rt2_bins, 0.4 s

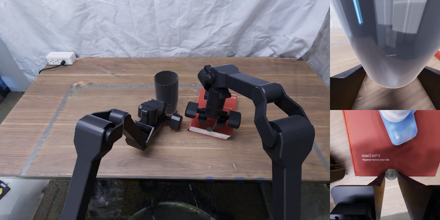R 398 -141 49, 1 0 -100, -31 -95 -1, 19. L 527 22 11, 88 -38 -30, -40 -92 -1, 78. Camera -67 12 638, 69 2 -73, 1 -100 -2

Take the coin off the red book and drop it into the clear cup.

0 128 128 135 128 128 128 225 128 128 128 128 128 128 77
